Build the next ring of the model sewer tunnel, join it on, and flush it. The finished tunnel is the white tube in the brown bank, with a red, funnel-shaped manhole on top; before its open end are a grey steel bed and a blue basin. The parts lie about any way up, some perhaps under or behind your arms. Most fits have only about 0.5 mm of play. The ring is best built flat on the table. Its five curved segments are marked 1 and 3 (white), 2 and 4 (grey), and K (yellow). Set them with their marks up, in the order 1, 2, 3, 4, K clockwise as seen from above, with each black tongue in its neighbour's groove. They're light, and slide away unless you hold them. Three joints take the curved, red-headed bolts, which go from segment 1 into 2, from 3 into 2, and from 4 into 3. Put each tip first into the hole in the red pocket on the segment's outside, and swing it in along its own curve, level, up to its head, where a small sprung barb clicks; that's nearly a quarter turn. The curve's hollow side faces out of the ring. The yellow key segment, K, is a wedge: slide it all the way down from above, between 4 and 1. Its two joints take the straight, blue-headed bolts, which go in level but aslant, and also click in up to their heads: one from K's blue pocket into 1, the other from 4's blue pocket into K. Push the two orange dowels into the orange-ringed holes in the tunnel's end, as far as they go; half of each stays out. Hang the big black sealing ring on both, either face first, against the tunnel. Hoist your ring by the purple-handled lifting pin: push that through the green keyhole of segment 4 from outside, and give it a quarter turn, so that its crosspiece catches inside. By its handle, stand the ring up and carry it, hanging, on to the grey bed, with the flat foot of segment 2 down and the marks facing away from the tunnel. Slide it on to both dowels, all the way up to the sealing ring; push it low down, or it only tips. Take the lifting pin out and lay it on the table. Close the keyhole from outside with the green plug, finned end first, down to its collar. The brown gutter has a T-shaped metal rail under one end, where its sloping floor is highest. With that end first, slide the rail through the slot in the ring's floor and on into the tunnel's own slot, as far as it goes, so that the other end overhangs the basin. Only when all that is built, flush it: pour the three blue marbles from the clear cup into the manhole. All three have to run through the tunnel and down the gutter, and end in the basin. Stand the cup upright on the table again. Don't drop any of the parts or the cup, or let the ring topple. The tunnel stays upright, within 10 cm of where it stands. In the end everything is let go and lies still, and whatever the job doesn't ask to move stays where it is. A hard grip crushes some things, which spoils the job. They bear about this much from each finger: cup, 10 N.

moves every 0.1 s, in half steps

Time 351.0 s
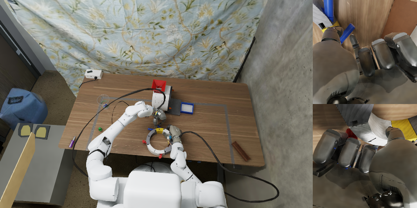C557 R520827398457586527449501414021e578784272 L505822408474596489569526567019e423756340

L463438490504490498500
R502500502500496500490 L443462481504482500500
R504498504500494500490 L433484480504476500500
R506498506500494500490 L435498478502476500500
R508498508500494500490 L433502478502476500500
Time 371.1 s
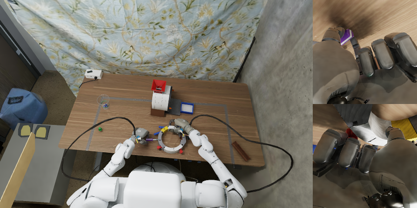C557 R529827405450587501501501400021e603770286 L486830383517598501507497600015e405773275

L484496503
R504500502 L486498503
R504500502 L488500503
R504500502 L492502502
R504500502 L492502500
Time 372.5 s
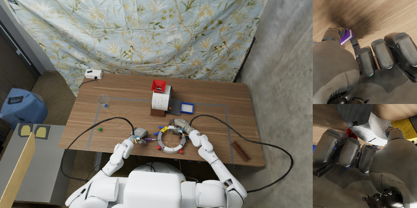C557 R528827405450586501501501400021e603770286 L484830383518598502506497600015e404773275

L506502492502496498490
L506500494
L509500489500498498490
L507500490500498498490
L508500494
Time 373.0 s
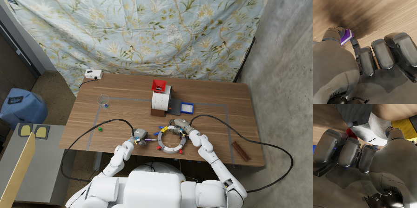C557 R529826405450587501501501400021e603770286 L484830382518598504504496600015e404773272

L506502496
L504500498
L504500498
L504500498
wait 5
L502498500
hold
L504498500
L504500500
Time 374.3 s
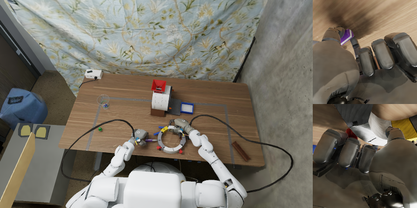C557 R529826405450587501501501400021e603770286 L485830382519598503503496600015e405773272

L506500502
L506498502
L506498504
L506498502
L506500502
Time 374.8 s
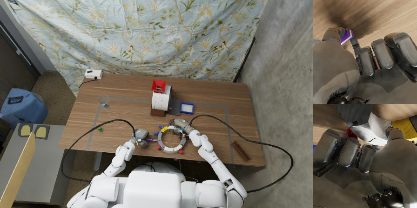C557 R529827405450587501501501400021e603770286 L487830382519598503503496600015e406774272

L504500500
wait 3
L504500500
L504500500
L506500500
L506500502
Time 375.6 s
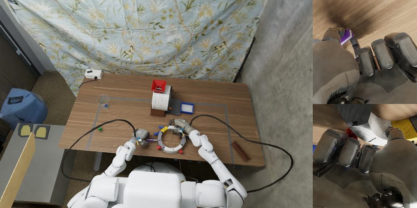C557 R529827405450587501501501400021e603770286 L487830382519598504503496600015e406774273

L508500502
L508500502
L506500500
L506500500
L506500502
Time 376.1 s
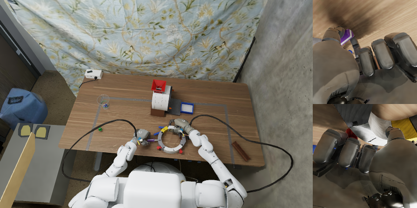C557 R529827405450587501501501400021e603770286 L489830382519598503503496600015e407775273

L508500502
L504500502
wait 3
L502500500
L504500500
L510500501
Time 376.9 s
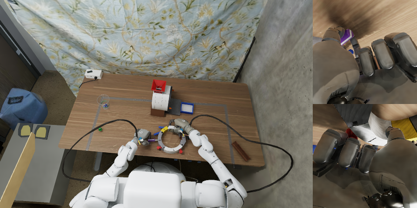C557 R529827405450587501501501400021e603770286 L490830382519598503503496600015e408775273

L514500501
L516500501
L516500499
L518500499
R496500498 L520500497
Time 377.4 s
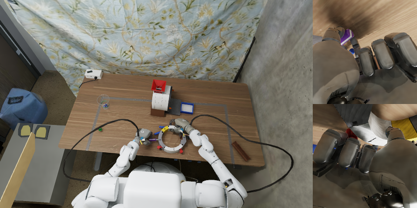C557 R530827406450587501500502400021e603770286 L492830383518598504503496600015e410776274

R496500498 L520500497
R494500496 L520500495
R492500494 L520500495
R490500495 L520500493
R490500495 L518500493
